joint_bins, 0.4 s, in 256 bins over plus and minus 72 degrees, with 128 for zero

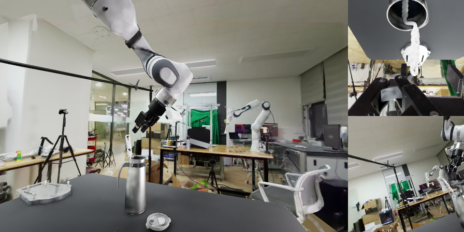R joints 14 22 -25 -103 50 101 -126, 605 73 361, -5 65 -76, -100 -8 0, 56. Camera 94 -334 383, 91 41 7, 41 -91 2

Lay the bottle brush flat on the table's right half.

130 130 130 125 132 135 128 171
